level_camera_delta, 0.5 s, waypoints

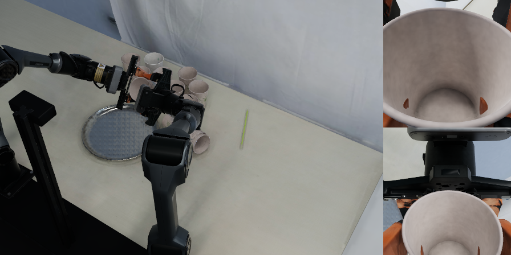R -135 953 1056, -62 27 74, 32 -77 55, 75. L -122 984 1090, 95 28 -14, -32 78 -55, 57. Camera 1215, 0 72 69, 100 0 0

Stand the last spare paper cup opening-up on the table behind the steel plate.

R519492488501503500513 L471493517496496499489
